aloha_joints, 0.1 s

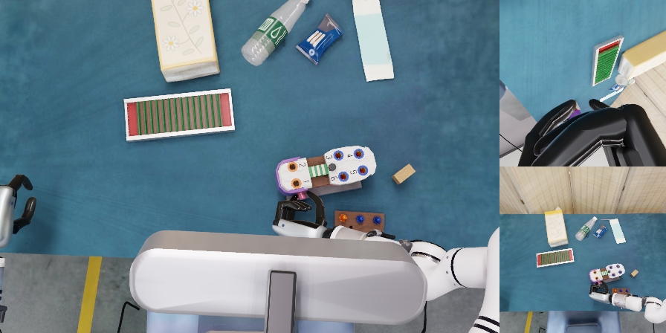R joints 59 -76 -7 -100 -93 34 -104, 349 -106 81, 71 -22 -67, -22 83 -51, 22, tips -22 103 111, -42 121 137, -43 79 92, -54 79 74, -68 84 61. L joints -11 -69 8 -91 79 95 7, 320 420 187, 42 -61 -67, 88 9 47, 14, tips 28 98 113, 53 113 133, 49 78 87, 63 78 74, 72 83 55. Camera 209 1 1117, 19 1 -98, 3 -100 0
[-0.195, -1.208, 0.148, -1.580, 1.375, 1.657, 0.129, 0.14, 0.028, 0.098, 0.113, 0.053, 0.113, 0.133, 0.049, 0.078, 0.087, 0.063, 0.078, 0.074, 0.072, 0.083, 0.055, 1.032, -1.323, -0.125, -1.750, -1.626, 0.592, -1.816, 0.22, -0.022, 0.103, 0.111, -0.042, 0.121, 0.137, -0.043, 0.079, 0.092, -0.054, 0.079, 0.074, -0.068, 0.084, 0.061]

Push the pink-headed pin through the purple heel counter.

[-0.195, -1.208, 0.148, -1.580, 1.375, 1.657, 0.129, 0.18, 0.028, 0.099, 0.113, 0.053, 0.113, 0.132, 0.049, 0.078, 0.087, 0.063, 0.078, 0.074, 0.072, 0.083, 0.055, 1.000, -1.232, -0.132, -1.896, -1.608, 0.600, -1.871, 0.28, -0.022, 0.103, 0.111, -0.042, 0.121, 0.137, -0.043, 0.079, 0.092, -0.054, 0.079, 0.074, -0.068, 0.084, 0.061]
